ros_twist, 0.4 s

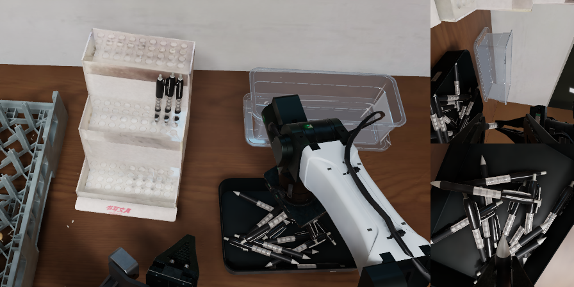R 351 -228 136, 11 -22 -97, -88 -48 1, 9. L 270 -42 163, 92 -34 -19, 19 -2 98, 28. Camera 2 -7 879, 53 -10 -84, -4 -100 9

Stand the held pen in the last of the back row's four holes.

right_twist: {linear: {x: -0.047, y: 0.204, z: 0.036}, angular: {x: 0.34, y: 0.29, z: -0.61}}
right_gripper: {position: 0.000}
left_twist: {linear: {x: -0.001, y: 0.001, z: 0.000}, angular: {x: 0.00, y: 0.00, z: 0.00}}
left_gripper: {position: 0.028}
